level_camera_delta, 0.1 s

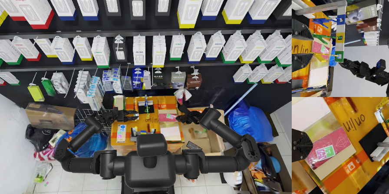R 264 1174 452, -41 87 28, 54 -1 84, 0. L -66 1127 460, 95 26 18, 19 0 -98, 30. Camera 1275, 0 88 48, 100 0 0

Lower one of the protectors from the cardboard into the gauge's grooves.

R474491516502499501500 L500500500500500500501
